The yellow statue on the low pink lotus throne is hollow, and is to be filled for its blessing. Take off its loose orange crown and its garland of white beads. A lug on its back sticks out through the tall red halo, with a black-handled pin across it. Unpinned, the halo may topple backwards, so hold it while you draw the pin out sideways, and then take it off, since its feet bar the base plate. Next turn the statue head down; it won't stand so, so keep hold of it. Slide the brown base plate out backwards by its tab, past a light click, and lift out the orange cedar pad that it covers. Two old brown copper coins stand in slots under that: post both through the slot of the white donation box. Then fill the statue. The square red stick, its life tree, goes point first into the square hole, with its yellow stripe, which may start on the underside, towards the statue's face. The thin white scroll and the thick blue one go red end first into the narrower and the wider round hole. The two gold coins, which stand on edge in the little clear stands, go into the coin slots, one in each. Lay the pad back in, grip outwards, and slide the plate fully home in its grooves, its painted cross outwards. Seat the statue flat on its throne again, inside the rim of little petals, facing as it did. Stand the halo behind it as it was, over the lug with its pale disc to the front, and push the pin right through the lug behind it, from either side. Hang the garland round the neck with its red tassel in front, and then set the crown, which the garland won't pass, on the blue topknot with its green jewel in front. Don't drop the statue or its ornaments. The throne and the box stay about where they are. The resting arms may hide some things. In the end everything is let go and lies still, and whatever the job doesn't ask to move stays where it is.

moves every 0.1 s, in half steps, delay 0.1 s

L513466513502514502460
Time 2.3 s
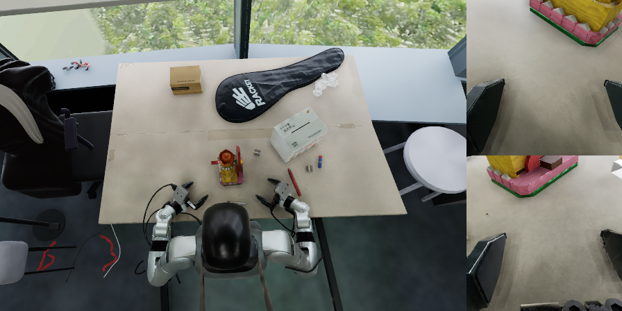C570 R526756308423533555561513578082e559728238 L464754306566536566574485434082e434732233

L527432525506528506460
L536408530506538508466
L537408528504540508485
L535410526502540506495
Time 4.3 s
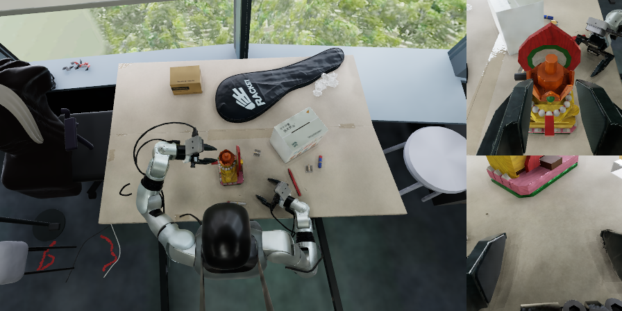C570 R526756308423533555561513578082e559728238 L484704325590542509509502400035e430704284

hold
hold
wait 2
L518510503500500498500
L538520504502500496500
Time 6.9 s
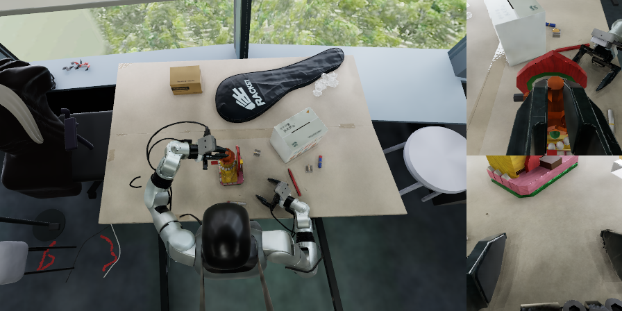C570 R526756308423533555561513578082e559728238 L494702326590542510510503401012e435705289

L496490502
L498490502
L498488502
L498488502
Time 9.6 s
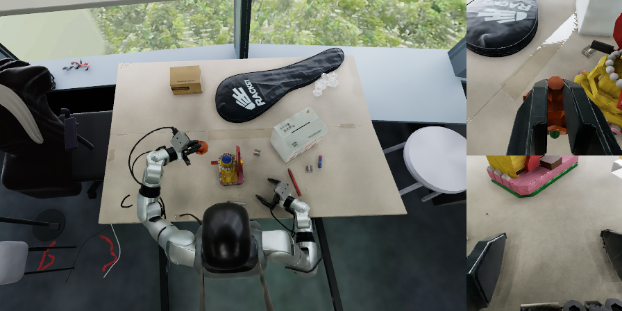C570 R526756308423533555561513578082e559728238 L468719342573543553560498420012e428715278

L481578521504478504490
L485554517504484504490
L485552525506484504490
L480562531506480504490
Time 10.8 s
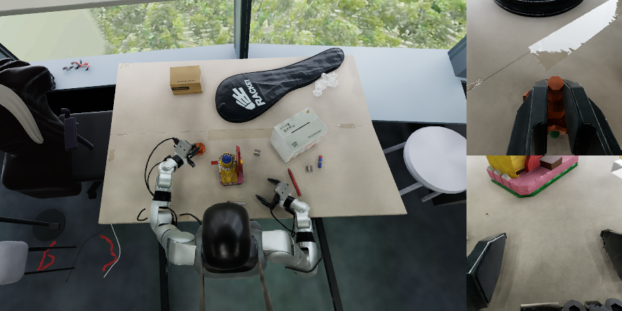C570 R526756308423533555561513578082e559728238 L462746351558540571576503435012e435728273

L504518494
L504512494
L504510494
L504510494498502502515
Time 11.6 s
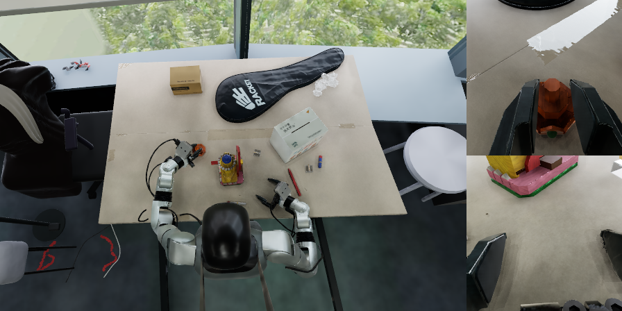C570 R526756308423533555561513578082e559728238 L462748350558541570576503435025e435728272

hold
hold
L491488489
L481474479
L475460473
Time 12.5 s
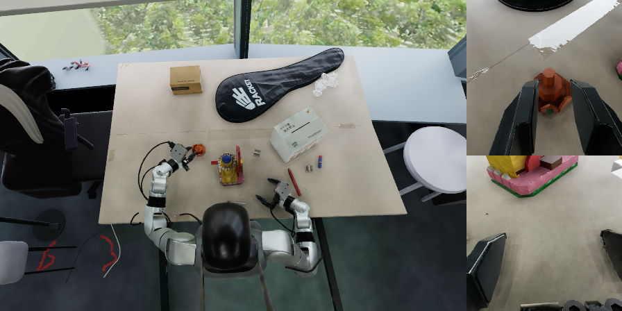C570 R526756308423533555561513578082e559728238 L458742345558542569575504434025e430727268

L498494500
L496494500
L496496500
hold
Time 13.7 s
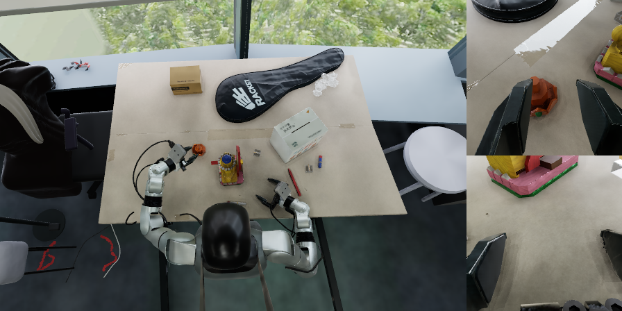C570 R526756308423533555561513578082e559728238 L461736340571542557561505421036e428723269

L530464462498542502500
L530464462496542504500
L528464459496542506500
L528462459496540506500
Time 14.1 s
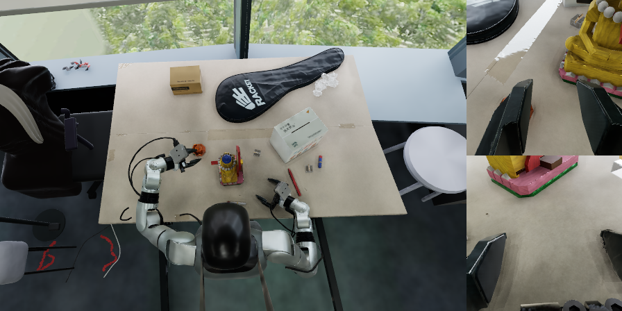C570 R526756308423533555561513578082e559728238 L467728332583545534536506407036e426717273

L528464457494540506500
L528464457492540508500
L528464457489540509500
L516478473492524508500
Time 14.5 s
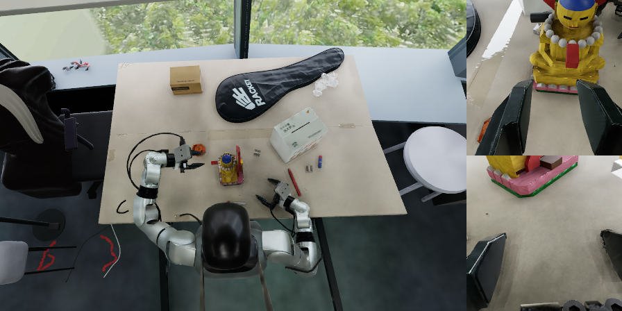C570 R526756308423533555561513578082e559728238 L472721326586549514514505401036e425713276

L505494486494510504500e496482504
hold
hold
L502498504
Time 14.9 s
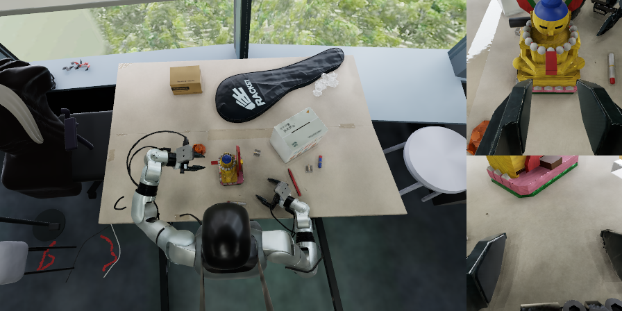C570 R526756308423533555561513578082e559728238 L472721324586551508509502400036e425710277

L500498504
L500498504
hold
hold
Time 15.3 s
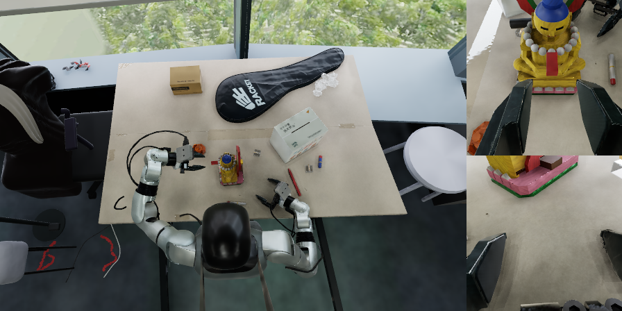C570 R526756308423533555561513578082e559728238 L472720324586551509509502400036e425710277

hold
hold
L520512501500500498500
L538524504500498496500
L546530503
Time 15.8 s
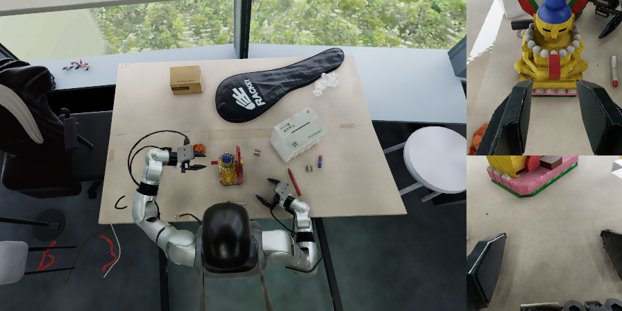C570 R526756308423533555561513578082e559728238 L476722325587549509510502400036e427711278

L542530502
L530522502
L518518501
L506512500
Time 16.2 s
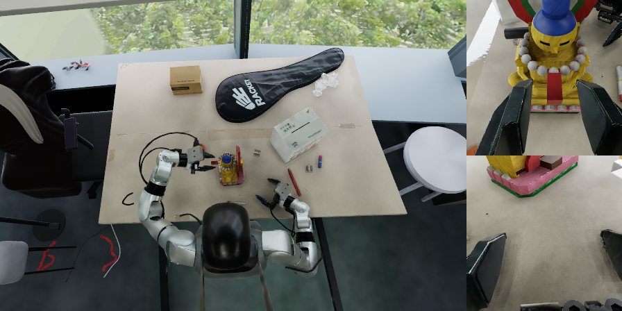C570 R526756308423533555561513578082e559728238 L482725325587548509510502400036e428714279

L502508500
L500506500
L500506500
L498506500502500502464
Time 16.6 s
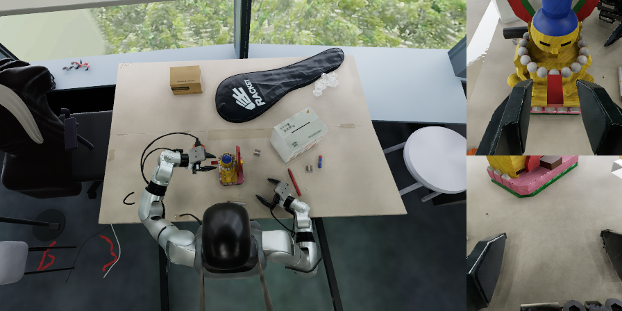C570 R526756308423533555561513578082e559728238 L482725325587548509510502400036e429714279

L498506500502500502464
L498504500502500502479
L500502500500500502489
L500502500500500500489
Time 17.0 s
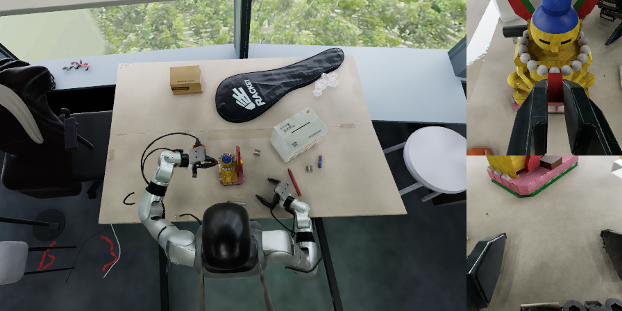C570 R526756308423533555561513578082e559728238 L482726325587549510510503401012e429714279

L498502500500500500489
L498490500
L498478500
L498460500
L500446500
L502440498e493460512
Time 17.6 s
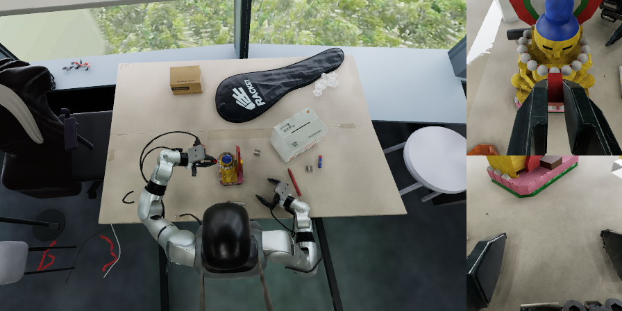C570 R526756308423533555561513578082e559728238 L482721326586550511510503401012e428711280

L500440496e493458512
L500444494
L502448494496502498490
L502464496
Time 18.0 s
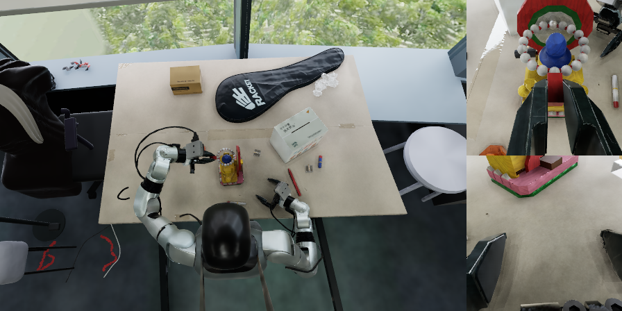C570 R526756308423533555561513578082e559728238 L482711325586550511510504401012e428706282

L500482498
L498494498
L500494500
L500494500
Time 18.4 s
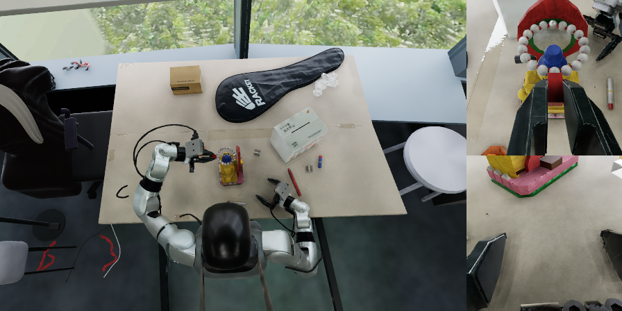C570 R526756308423533555561513578082e559728238 L482710325586550510510503401012e428704283

L500494500
L500494498
hold
hold
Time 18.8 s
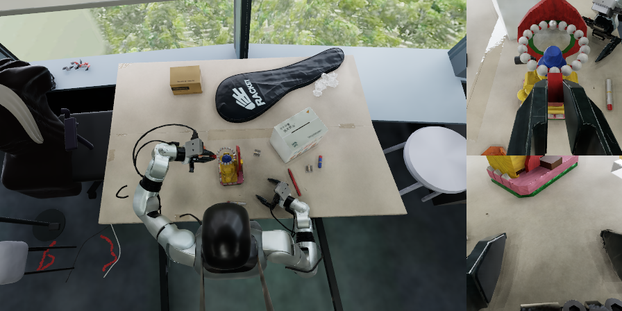C570 R526756308423533555561513578082e559728238 L482709325586549510510503401012e428704283

hold
hold
R494488508496502506460 L490494499498496494490
R489476515491506514460 L482486499497492488490
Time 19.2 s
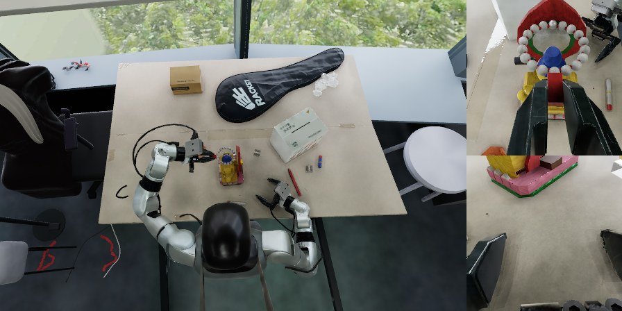C570 R526756309423533554561514578069e559729238 L481709325587549510510502401012e427704282

R485466523489506517464 L474482497495488484490
R487464523489508519483 L474480495497488482490
R482458527485510525493 L460480490497484476490
R478448533482512533500 L449480485496480470490
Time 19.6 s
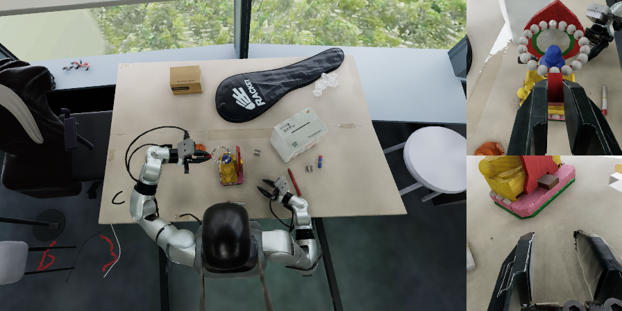C570 R523750313422528556562527573033e559730241 L476707324590540515518497402012e424706277

R474448533480512537500 L435486478496476470490
R477454527478510537500 L431490474500474472490
R485470515483506525500 L451490479503482482490
R489476511485504523500 L453498477503482486490
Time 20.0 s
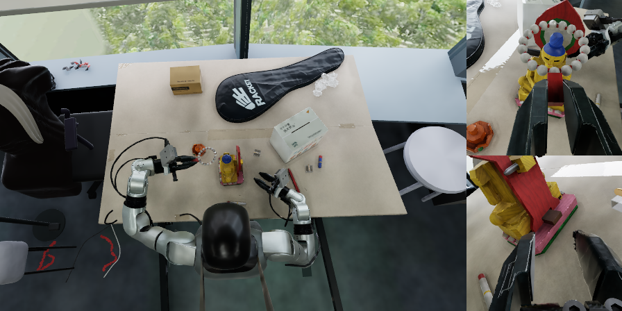C570 R519742318421519558559547565033e558731246 L464708321592527529533488406012e420710266

R489476511487506523500 L447510475503480490490
R487474515487506525500 L440522471499478490490
R489478513485504525500 L441522473502480494490
R489480511484504527500 L442526471502480496490
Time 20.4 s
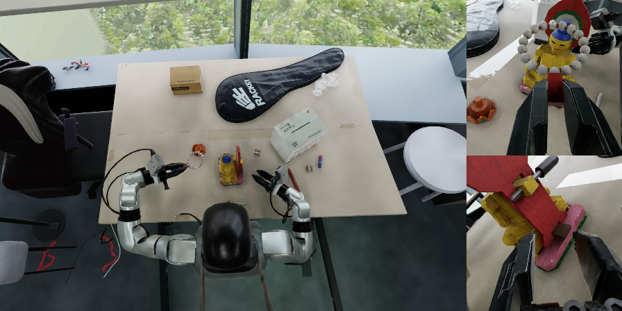C570 R517738320420513559554560559033e557733249 L454712316589522540544483412012e418713255

R491482512482504527500 L442536471500478500490e499508438
R491484512484504527500 L441544473500478506490e503506440
R491486512484502527500 L445548473500480508490
R491488510484502527500 L445548473499480510490
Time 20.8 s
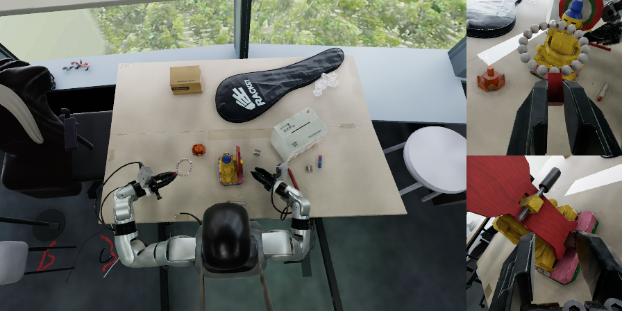C570 R515736322421507560545573551033e554735251 L444719311583522550554482418012e419715244

R493488510482502527500 L449558471497480514490
R493488510482502527500 L451564471497480518490
R491490510484500527500 L455568472495480520490
R489490511482500529500 L459572474495482526490
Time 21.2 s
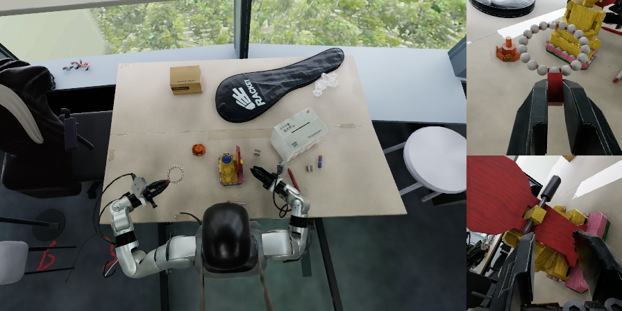C570 R514734324421501561534584542033e552736253 L436730306575529560565485426012e421718237

R489492513480498531500 L463576474494482532490
R491492512482498527500 L473564479496486528490
R491494514482498527500 L481568481496488528490
R489494517480498531500 L489578483496490530490
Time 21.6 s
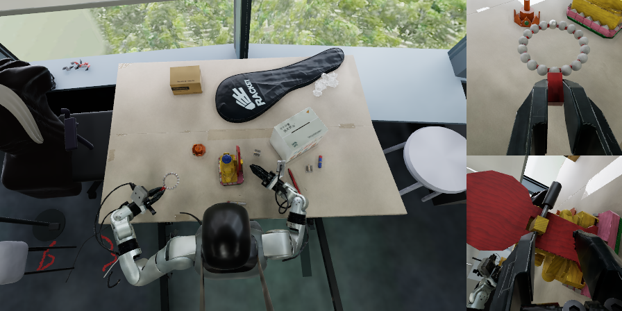C570 R513734326422495562518593531033e549737257 L430742303562541567575496434012e424720232

R489494513485496525500 L495566484495494524490
R489494519481496527500 L499562486495498514490
R487494525478494531500 L501566490496500508490
R482492537472494537500 L501562488494500504490
